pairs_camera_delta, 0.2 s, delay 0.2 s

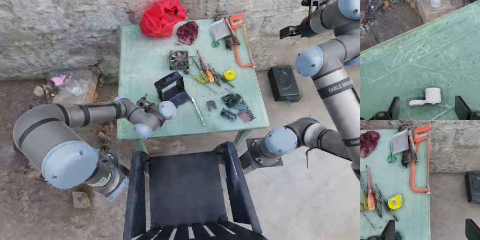R 459 -348 858, -6 -12 99, 100 -9 5, 88. L -207 -16 1145, -50 9 86, 43 -84 34, 72. Camera 1094, -2 -38 -92

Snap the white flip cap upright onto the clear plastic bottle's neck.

L: position x=-10 y=+7 z=+25 rotation rx=+0.0 ry=+0.4 rz=+0.9 grip=+1
